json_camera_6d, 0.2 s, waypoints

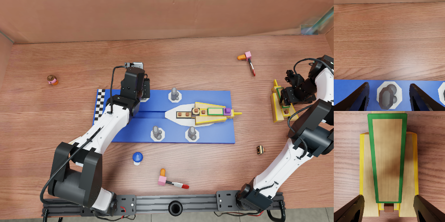R 508 -35 914, -1 36 93, 99 -9 4, 57. L -109 -114 860, 2 -44 90, 100 1 -2, 48. Camera 909, 0 -36 -93
{"right": {"position": [0.508, -0.035, 0.914], "rotation": [-0.102, -0.928, 0.359, 0.995, -0.093, 0.043], "gripper": 0.057}, "left": {"position": [-0.109, -0.114, 0.860], "rotation": [0.005, -0.897, -0.441, 1.000, 0.013, -0.016], "gripper": 0.048}}

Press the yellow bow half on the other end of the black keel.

{"right": {"position": [0.506, -0.032, 0.922], "rotation": [-0.104, -0.926, 0.364, 0.995, -0.095, 0.043], "gripper": 0.058}, "left": {"position": [-0.109, -0.114, 0.860], "rotation": [0.004, -0.897, -0.442, 1.000, 0.013, -0.015], "gripper": 0.048}}
